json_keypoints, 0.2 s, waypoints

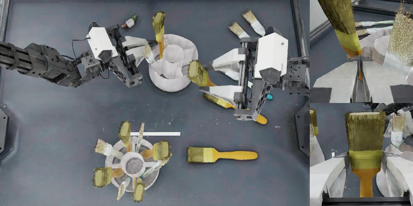R 71 -107 239, 16 90 -41, 99 -16 4, 37. L 204 3 110, 41 -90 -12, -91 -42 1, 0. Camera -148 -4 822, 28 0 -96, -1 -100 0
{"right": {"points": [51.1, -214.5, 288.7, 42.7, -102.4, 237.9, 99.0, -111.7, 240.1]}, "left": {"points": [154.3, 111.6, 124.1, 194.6, -1.0, 110.1, 212.8, 7.3, 110.0]}}

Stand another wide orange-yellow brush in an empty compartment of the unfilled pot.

{"right": {"points": [61.3, -201.2, 286.8, 81.4, -88.5, 249.4, 100.8, -93.3, 250.9]}, "left": {"points": [149.1, 119.5, 107.6, 187.9, 8.0, 84.0, 206.2, 16.1, 84.0]}}
